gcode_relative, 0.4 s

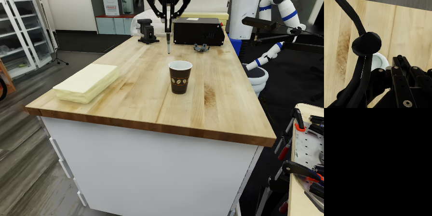R 593 140 236, -14 25 -96, 87 50 0, 10. Camera 290 626 333, 46 -68 -57, -83 -56 -1

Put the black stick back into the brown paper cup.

G91 G1 X-15.3 Y-15.8 Z7.1 A7.5 B4.5 C0.1 S0.5
